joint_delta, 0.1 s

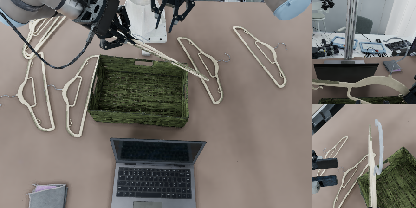R joints 46 -55 107 -58 140 35, 425 -40 353, -9 66 -75, 76 -44 -48, 5. L joints -11 -122 -131 -94 -48 -61, 402 57 383, 79 -29 -54, -25 -96 16, 36. Camera 855 -11 824, -42 7 -91, 5 100 5

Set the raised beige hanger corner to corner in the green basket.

R514516479453538329495 L535518462730505139499
